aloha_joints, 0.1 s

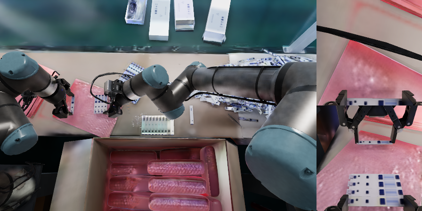R joints 138 -42 91 -174 -59 144, 325 228 35, -4 71 -70, 100 7 0, 80. L joints 41 -93 142 -139 -90 36, 320 376 34, 0 0 -100, 100 9 0, 79. Camera 73 3 745, 33 1 -94, 1 -100 -1
[0.716, -1.617, 2.476, -2.427, -1.573, 0.634, 0.91, 2.413, -0.732, 1.581, -3.032, -1.037, 2.521, 0.91]

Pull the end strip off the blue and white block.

[0.747, -1.591, 2.517, -2.495, -1.573, 0.678, 0.79, 2.413, -0.732, 1.581, -3.032, -1.037, 2.521, 0.80]
